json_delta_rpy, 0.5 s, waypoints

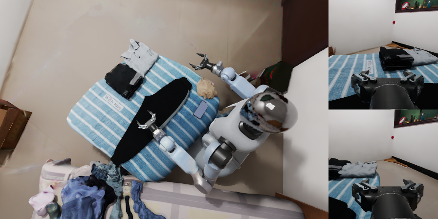R 519 -284 154, 96 12 -25, 13 -99 0, 103. L 504 304 155, 93 -11 -34, -11 -99 1, 103. Camera 238 373 1414, 13 -16 -98, -74 -67 1

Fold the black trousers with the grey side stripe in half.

{"right": {"position": {"x": -12.3, "y": -32.7, "z": 6.0}, "rotation": {"roll": -0.2, "pitch": -0.1, "yaw": 0.0}}, "left": {"position": {"x": -26.3, "y": 64.2, "z": 4.4}, "rotation": {"roll": 0.4, "pitch": 3.1, "yaw": 1.6}}}
